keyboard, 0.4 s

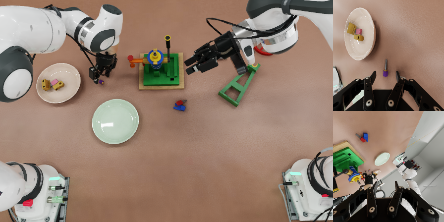R 60 757 420, -86 41 -31, 2 -57 -82, 60. L -312 1016 508, -32 90 -31, 57 44 69, 66. Camera 1039, -2 94 33, 100 2 0

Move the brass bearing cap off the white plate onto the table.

R> x1 L> d8 r34 w7 z2
